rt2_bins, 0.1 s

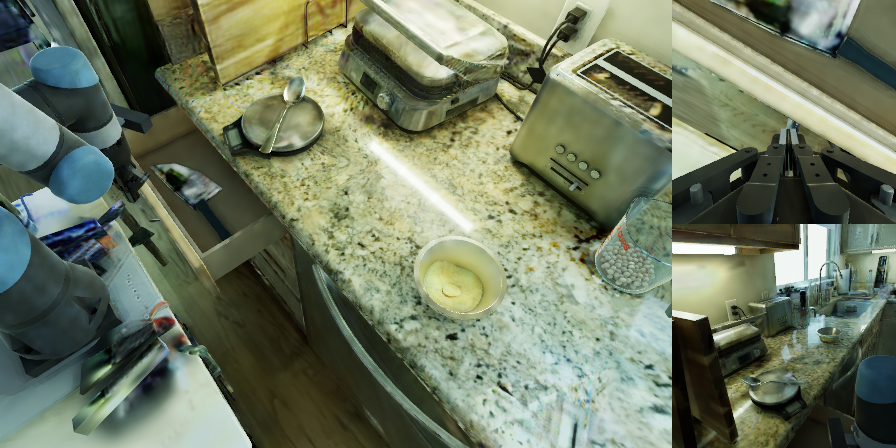R 185 195 -45, -6 0 -100, 51 -86 -3, 1. Camera 185 -464 620, 35 43 -83, 78 -63 0

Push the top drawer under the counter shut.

0 128 128 128 128 128 128 255
